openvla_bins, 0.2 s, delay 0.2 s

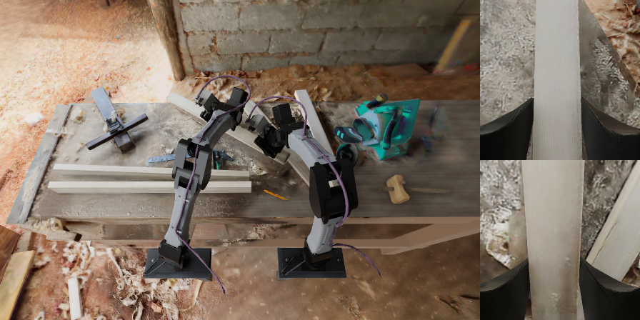R 113 -45 1014, -40 9 91, 53 -79 31, 45. L -117 -177 1073, -64 -24 73, 52 -83 19, 46. Camera 953, -1 -46 -89

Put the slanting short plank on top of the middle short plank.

139 134 124 130 134 135 0 144 128 127 130 134 135 0
